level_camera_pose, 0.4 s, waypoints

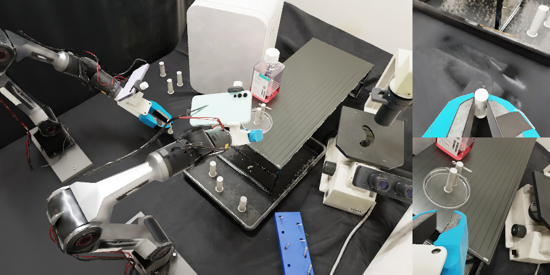R 127 684 551, 52 60 61, 86 -38 -35, 23. L -130 839 713, 76 62 -19, -24 0 -97, 12. Camera 904, 0 79 62, 100 0 0
R532671388552560561586462465023 L467710428576562481476500403012

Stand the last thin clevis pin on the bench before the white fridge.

R534675379543577547588452498024 L475710446579560489485502401000
